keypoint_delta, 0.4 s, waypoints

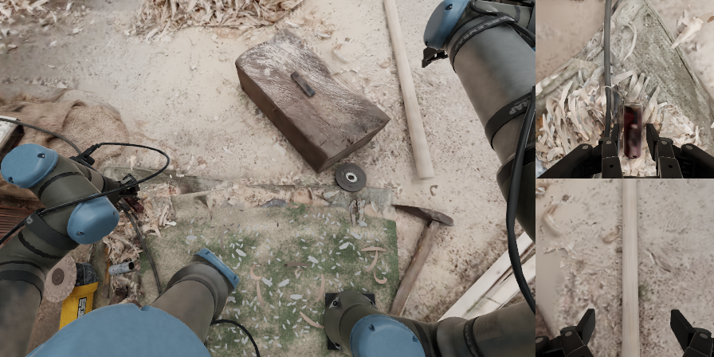R 481 565 497, 0 97 25, 100 0 -1, 88. L -399 685 127, 0 100 0, 65 0 76, 35. Camera 752, 0 96 28, 100 0 0

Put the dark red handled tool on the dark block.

R500500500 L500507500478500473524500526
